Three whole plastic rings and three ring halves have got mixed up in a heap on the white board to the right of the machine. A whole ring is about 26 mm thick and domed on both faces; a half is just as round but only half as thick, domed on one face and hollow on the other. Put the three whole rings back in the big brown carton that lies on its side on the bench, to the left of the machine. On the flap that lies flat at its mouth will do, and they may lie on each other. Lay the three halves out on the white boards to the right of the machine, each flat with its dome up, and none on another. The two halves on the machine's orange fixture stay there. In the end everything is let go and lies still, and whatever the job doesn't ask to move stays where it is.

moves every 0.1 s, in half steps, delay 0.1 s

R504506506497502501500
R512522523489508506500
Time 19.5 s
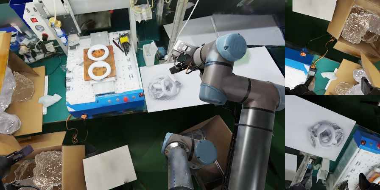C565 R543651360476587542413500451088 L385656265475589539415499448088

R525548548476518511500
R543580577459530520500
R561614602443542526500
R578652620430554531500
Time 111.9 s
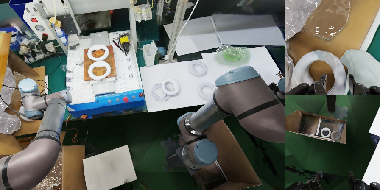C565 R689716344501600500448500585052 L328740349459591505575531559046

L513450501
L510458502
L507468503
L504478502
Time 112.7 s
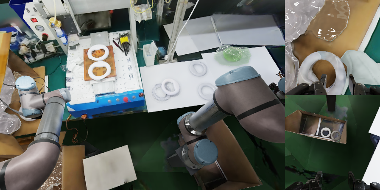C565 R689716344501600500448500585052 L330734349459591505575531559046

hold
hold
hold
hold
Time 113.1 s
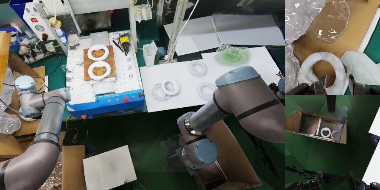C565 R689716344501600500448500585052 L330733349459591506575530559046

hold
L519488510502502501500
L577448539510506498500
L664388574519510495500
L768322600531516489500
L740344584526514489500
L684382558519512491500
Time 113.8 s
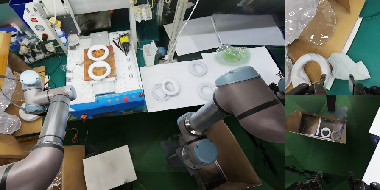C565 R689716344501600500448500585052 L346722357460591514577525558046

L740352549523516486500
L686388533517512490500
L784330527527520481500
L729364514521516485500
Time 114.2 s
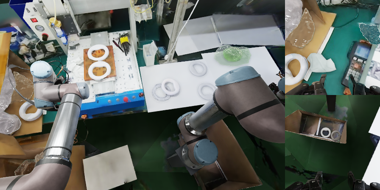C565 R689716344501600500448500585052 L373705364466591525582515556046

L675398507516512487500
L737362485521516481500
L685394483515512485500
L767348454521520476500
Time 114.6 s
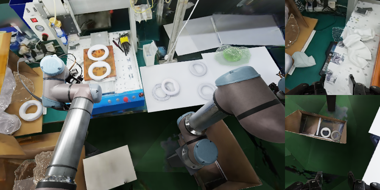C565 R689716344501600500448500585052 L399689366474590535586505551046

L710380456517516481500
L755356425520520474500
L692392436515516480500
L712380414515518474500
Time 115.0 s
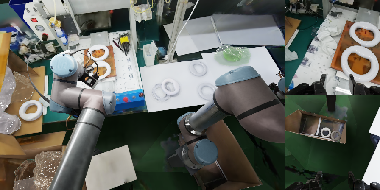C565 R689716344501600500448500585052 L428672361485589544589493545046

L699386404513518475500
L671402409512516477500
L621432430507512483500
L573460455505508489500
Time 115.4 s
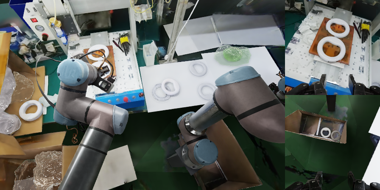C565 R689716344501600500448500585052 L451658351497587550591482538046

L537482474502504494500
L518494488
L508500492
L503502497
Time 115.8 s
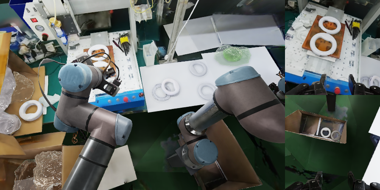C565 R689716344501600500448500585052 L458654347501586551591478535046

hold
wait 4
L509506510498502499500
L538528533494504498500
L582560567491508496500
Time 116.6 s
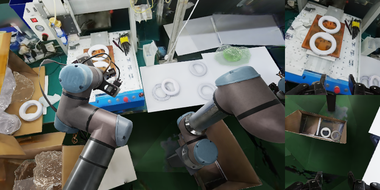C565 R689716344501600500448500585052 L459655347501586551591478535046

L636602605486512492500
L689650634481516490500
L661630612484514491500
L692668620481516490500
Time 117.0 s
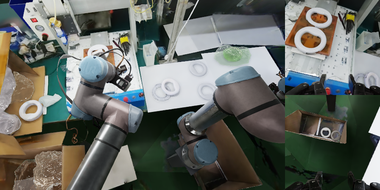C565 R689716344501600500448500585052 L472665357506588546592477532046

L644628587486512492500
L679672595481516490500
L636634568486512492500
L672682575482514490500
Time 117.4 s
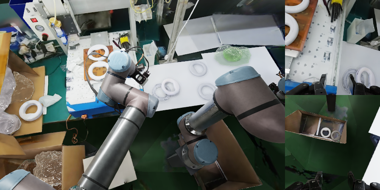C565 R689716344501600500448500585052 L492683370511591539593476528046

L633642554485510494500
L665686557482514492500
L681718550480514491500
L647680538483512493500
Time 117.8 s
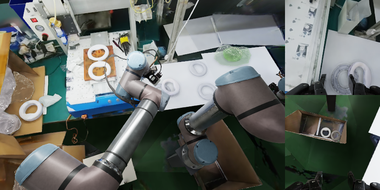C565 R689716344501600500448500585052 L510703377516593532593475525046

L649692528482512492500
L631678518483510493500
L608650511487508495500
L578608507491506496500
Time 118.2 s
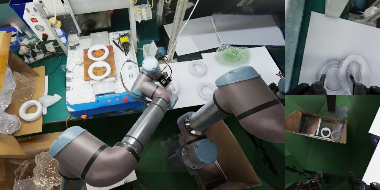C565 R689716344501600500448500585052 L528726381520595524594474522046

L549568503494504498500
L528536501
L514518502
L508508501
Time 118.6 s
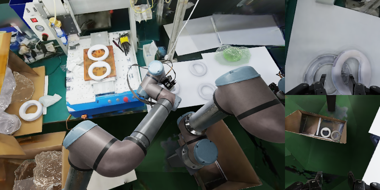C565 R689716344501600500448500585052 L535736382522595521594474521046

L504504500
hold
hold
hold
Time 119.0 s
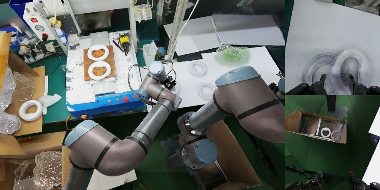C565 R689716344501600500448500585052 L536737382522595521594473521046

L497496501
L497496501
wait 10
L503512499498496499506
L505522498497492497506
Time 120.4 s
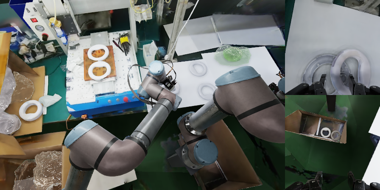C565 R689716344501600500448500585052 L536736382522595521594473521046

L507532499493488495506
L510542498492484494506
L510550496492484494500
L510550498492484494500
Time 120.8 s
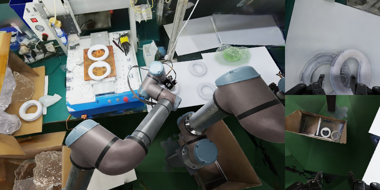C565 R689716344501600500448500585052 L537739382523595520593472526052

L509548499493488495500
L509550499495492496500
L510550502496494498500
L509548504
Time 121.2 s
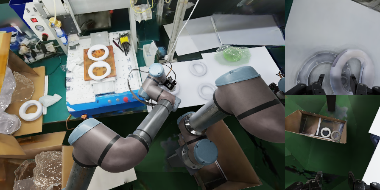C565 R689716344501600500448500585052 L538743382524595519590471531052

L507540503
L507532503
L508526501
L506520500500500500460
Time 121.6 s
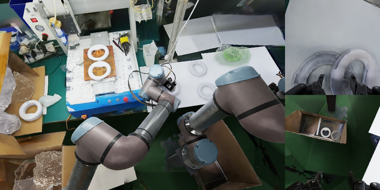C565 R689716344501600500448500585052 L538748383524595519590471533052

L504516500500500500460
L504512500500500500460
L503510499
L503510497500500500460
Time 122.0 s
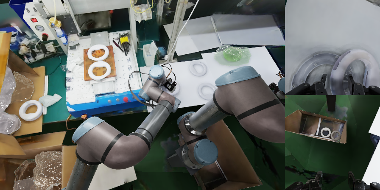C565 R689716344501600500448500585052 L539749383524595519590471533036

L502510496498500499471
L502500496498500499473
L500490496497500501473
L499482497497500501473
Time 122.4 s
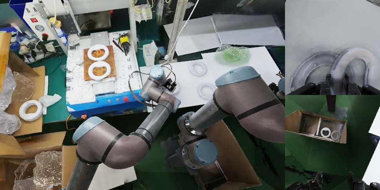C565 R689716344501600500448500585052 L539749383524595519590470533027

L499472497
L500464500
L502456501
L501450503
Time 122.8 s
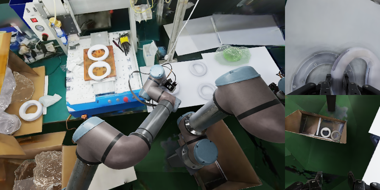C565 R689716344501600500448500585052 L539748382523596518590472533027

L501450503
L501458503
L501468503
L501476503
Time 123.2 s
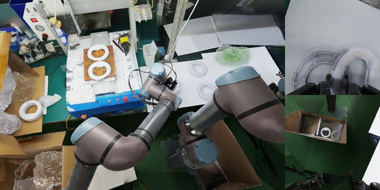C565 R689716344501600500448500585052 L539744382523596518590472533027

L501482503
L501484503
L501486503
L499486502
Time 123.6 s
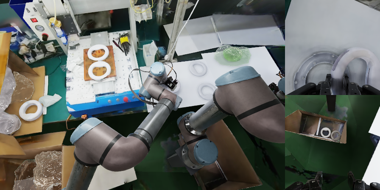C565 R689716344501600500448500585052 L539743382523596518590472533027

L500490500
L500494500
hold
hold
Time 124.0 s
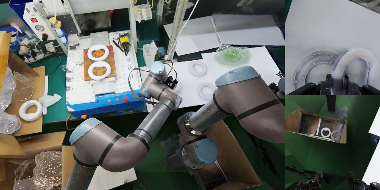C565 R689716344501600500448500585052 L539741383524595518590471533027

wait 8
L494496500500498500490
L479474498501490498490
L457442495503478499490
L428400491503464497490
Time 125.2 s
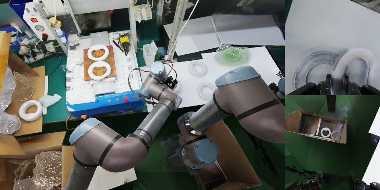C565 R689716344501600500448500585052 L538741382524595518590471534027

L395358486506448496490
L366328474506434492490
L337302459507420490490
L366340463506434492490
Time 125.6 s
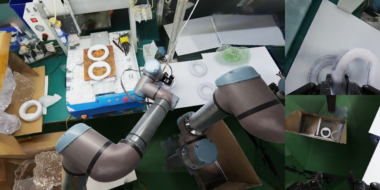C565 R689716344501600500448500585052 L528727381521595524581469550027

L350332450507428490490
L333326434510420487490
L364360442509436489490
L340348426511426485490
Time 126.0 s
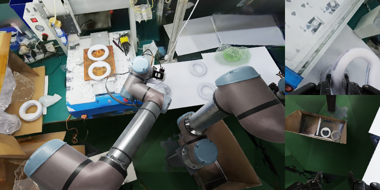C565 R689716344501600500448500585052 L510706375516593533561464571027

L326344409511420483490
L358376425511436485490
L342372407511428483490
L332374394515424480490
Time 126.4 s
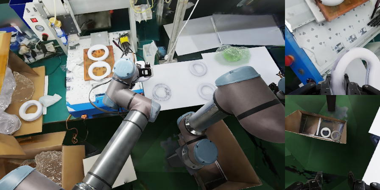C565 R689716344501600500448500585052 L491689366511591541535458584027

L319374378516418477490
L356402400514434482490
L359412397515436480490
L369426399514440482490
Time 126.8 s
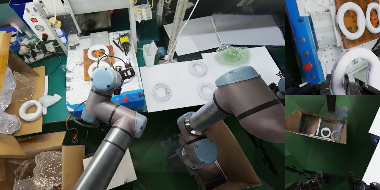C565 R689716344501600500448500585052 L472675354504587548505451587027

L375434400514442482490
L388444409513448484490
L415458429510460487490
L442472452508474491490
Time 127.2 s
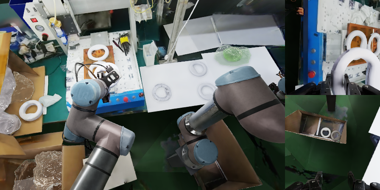C565 R689716344501600500448500585052 L457667342498584554481447583027

L467482471504484495490
L481490483503492497490
L491494492
L493496495
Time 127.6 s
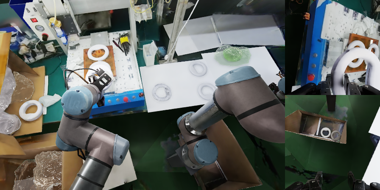C565 R689716344501600500448500585052 L452665338496583555473446579027

L496496498
L496496498
hold
hold
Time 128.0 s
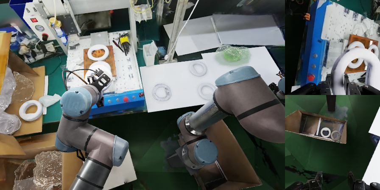C565 R689716344501600500448500585052 L452664337496583556472446579027

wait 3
L487508510497494501490
L445526533492478499490
L380556562485456500490
L297594590478430500490
L319584578481438499490
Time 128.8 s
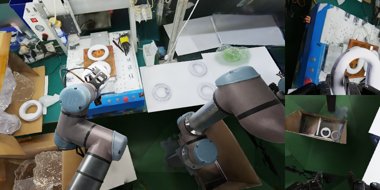C565 R689716344501600500448500585052 L445667341492584553465448578027

L252618584477418499490
L306592559483438499490
L235630553477418499490
L292604536483438499490
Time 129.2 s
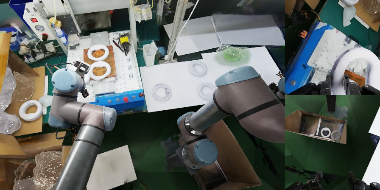C565 R689716344501600500448500585052 L420679350478589541443454568027

L217644522478418500490
L278614511483436499490
L214654488478418500490
L281620484483438499490
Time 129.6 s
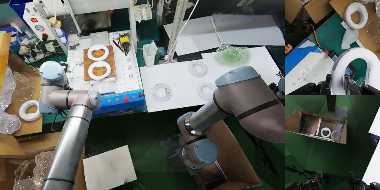C565 R689716344501600500448500585052 L390694354468591525425459552027

L232652456481424499490
L298618460486444498490
L268638437485436500490
L329604447487452499490
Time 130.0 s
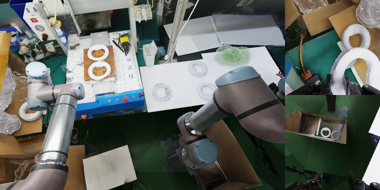C565 R689716344501600500448500585052 L361709351464593509413463531027

L323612436487450501490
L356594441489458500490
L393570455491470501490
L433546469496480500490
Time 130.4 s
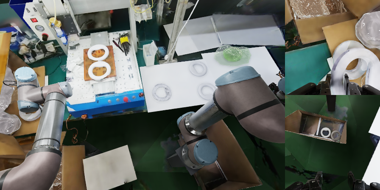C565 R689716344501600500448500585052 L340722343463593496408464514027

L463526484498490499490
L482514492
L491508496
L496504500
